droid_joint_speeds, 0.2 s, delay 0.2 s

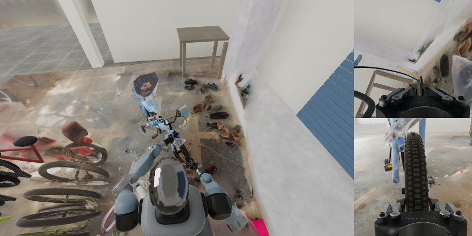R joints -67 65 10 81 21 2 -7, 505 -164 322, 84 37 -40, 39 -92 -4, 46. L joints 22 -69 19 -70 34 -12 6, 679 -75 540, 67 -72 -18, -35 -10 -93, 8. Camera -130 -27 1670, 67 -4 -74, -9 -100 -3

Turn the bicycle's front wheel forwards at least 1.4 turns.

[0.08, 0.08, -0.05, -0.31, -0.06, 0.15, -0.02, 0.57, 0.00, 0.00, 0.01, -0.01, 0.03, 0.01, -0.01, 1.00]
